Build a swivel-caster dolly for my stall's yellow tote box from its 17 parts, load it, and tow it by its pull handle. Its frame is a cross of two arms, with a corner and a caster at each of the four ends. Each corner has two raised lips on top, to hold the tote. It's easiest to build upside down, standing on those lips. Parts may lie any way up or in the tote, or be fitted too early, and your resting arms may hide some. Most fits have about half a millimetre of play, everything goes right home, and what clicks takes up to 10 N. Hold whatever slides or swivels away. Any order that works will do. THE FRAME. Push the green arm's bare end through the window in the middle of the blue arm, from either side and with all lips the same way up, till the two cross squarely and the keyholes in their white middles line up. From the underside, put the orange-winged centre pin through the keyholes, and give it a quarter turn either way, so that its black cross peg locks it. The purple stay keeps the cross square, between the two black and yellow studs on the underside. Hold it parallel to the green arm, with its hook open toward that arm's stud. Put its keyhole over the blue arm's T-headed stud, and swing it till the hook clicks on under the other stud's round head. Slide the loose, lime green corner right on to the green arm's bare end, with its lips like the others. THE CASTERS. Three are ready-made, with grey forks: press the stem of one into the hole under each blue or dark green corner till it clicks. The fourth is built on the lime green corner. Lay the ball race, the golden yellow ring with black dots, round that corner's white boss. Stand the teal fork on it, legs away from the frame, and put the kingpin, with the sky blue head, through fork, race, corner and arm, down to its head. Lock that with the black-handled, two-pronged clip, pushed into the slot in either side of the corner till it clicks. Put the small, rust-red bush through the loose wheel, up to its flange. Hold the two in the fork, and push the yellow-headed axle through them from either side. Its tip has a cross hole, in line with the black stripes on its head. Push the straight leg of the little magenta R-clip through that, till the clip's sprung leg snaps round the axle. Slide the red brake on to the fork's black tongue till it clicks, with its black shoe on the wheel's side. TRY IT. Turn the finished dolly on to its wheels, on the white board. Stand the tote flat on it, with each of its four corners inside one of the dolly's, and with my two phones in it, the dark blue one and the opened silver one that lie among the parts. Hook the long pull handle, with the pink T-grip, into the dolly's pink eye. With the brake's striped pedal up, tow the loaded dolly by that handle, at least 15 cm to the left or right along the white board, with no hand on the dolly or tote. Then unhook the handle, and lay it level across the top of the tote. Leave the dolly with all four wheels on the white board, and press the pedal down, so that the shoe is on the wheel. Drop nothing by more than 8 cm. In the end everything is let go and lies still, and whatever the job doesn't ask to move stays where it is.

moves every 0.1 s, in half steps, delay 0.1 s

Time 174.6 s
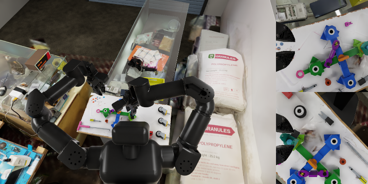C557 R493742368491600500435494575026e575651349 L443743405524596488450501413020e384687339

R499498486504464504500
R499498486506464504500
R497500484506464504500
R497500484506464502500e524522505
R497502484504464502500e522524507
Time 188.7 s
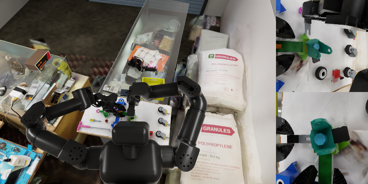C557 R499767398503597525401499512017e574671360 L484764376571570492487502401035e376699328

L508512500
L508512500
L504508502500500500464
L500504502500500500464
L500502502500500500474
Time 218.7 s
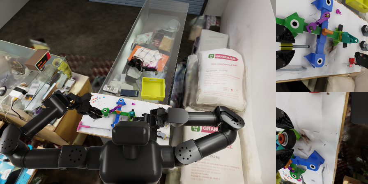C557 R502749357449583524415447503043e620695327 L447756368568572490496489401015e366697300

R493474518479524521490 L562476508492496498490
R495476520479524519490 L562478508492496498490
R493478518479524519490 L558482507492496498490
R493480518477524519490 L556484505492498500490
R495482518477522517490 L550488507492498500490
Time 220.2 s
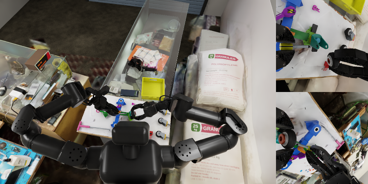C557 R497741366424564505469456584043e622697323 L472750370571568484503475403015e372695321

R495500518471518512490 L500496502
R493500518471518512490
R493502518469518512490
R495504516469516512490
R495504518469516510490
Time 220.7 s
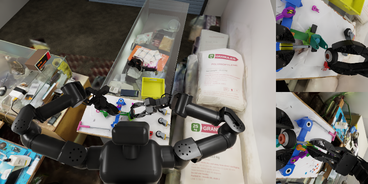C557 R495741369418557500485478596043e621699325 L472750371571568485503475403015e372695321

R497502512482510507490
R497504510482508507490
R493504512473512508490
R495506512482510505490
R500502506
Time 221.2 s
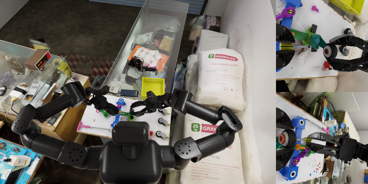C557 R494742371413550497497501600043e620701326 L472750370571568485503475403015e372695321

hold
hold
hold
R500506500
R502512500502500500490
R502514500
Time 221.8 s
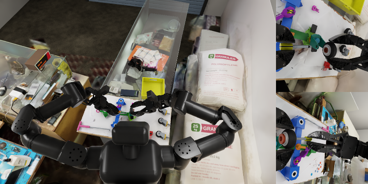C557 R494743372413550497497501600043e620702327 L472750370571568485503475403015e372695321

R502514500502498498490
R502514500
R500512500
R500512500
R500512500
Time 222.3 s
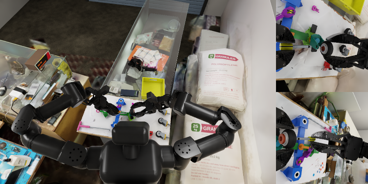C557 R494747372414551497496500600043e620703326 L472750370571568485503475403015e372695321

R500512500
R498512500
R498512500
R500514500
R500512502
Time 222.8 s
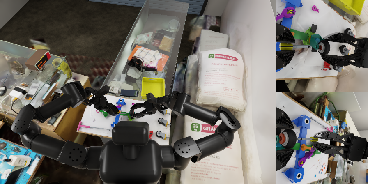C557 R494749371414551497496500600043e620704327 L472750371571568485503475403015e372695321

R500512502
R500512500
R500510500
R500506500
hold
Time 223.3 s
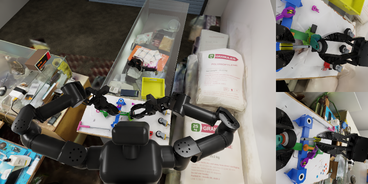C557 R494752371414551496496500600043e620704326 L472750371571568485503475403015e372695321

hold
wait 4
L506500498500498500490
L512500499502496500490
L510502497
L510502495502498502490
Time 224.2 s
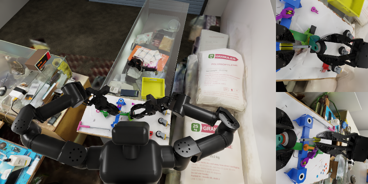C557 R494752372414551497496500600043e620705326 L473750371572568487505476403015e372695322

L514500495504498502490
L512498493
L510500495
L512502497
L514502497
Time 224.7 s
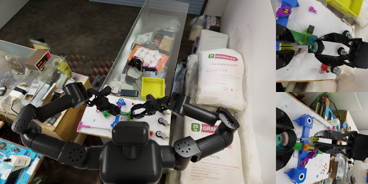C557 R494752372414551497496500600043e620705326 L476750370571569489506478403015e372695323

L514502497
L514502499
L514502499
L510502499
L510500499
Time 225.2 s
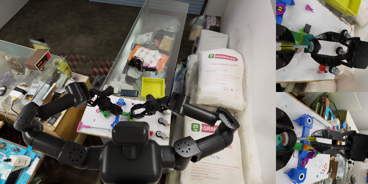C557 R494752372414551497496500600043e620705326 L479750370571569489506478403015e374695325

L514500501
L514502501
L514502499
L514502499
L512500499
